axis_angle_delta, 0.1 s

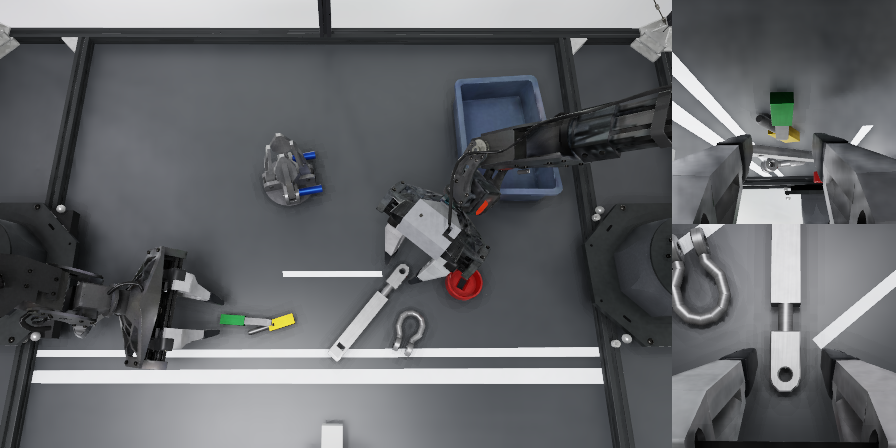R 5 -101 38, -48 42 -77, 64 77 2, 36. L -63 165 35, -6 -71 -70, 100 -8 0, 34. Camera -130 -14 704, 29 1 -96, 0 -100 -1

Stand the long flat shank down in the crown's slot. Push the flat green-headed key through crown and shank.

right position: -0.6 0.2 -1.3; rotation: -0.68 0.65 -0.34 0.8; gripper: 3.6
left position: -0.2 -1.0 -1.1; rotation: -0.87 0.39 -0.29 0.9; gripper: 3.4
